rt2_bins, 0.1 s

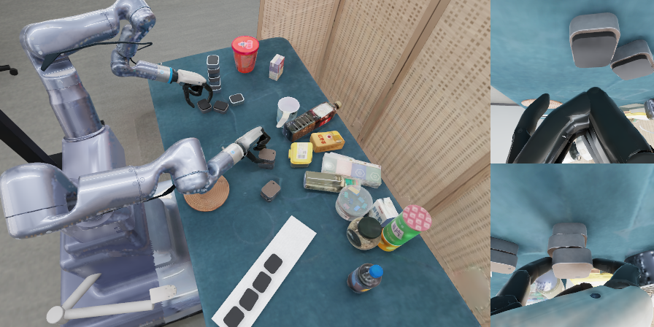R 495 19 56, 51 -29 -81, 50 87 1, 46, tips 8 92 122, -3 130 144, -13 80 91, -31 83 85, -46 81 73. L 344 314 68, 8 -68 -73, 99 13 -1, 55, tips 14 90 123, 31 136 139, 33 73 86, 42 80 64, 58 79 56. Camera 252 -503 907, 17 50 -85, 95 -32 0

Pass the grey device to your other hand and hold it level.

0 128 128 130 128 127 128 193 128 128 128 128 128 128 128 128 128 128 128 128 128 128 128 125 119 129 128 127 116 101 128 128 128 128 128 128 128 128 128 128 128 128 128 128 128
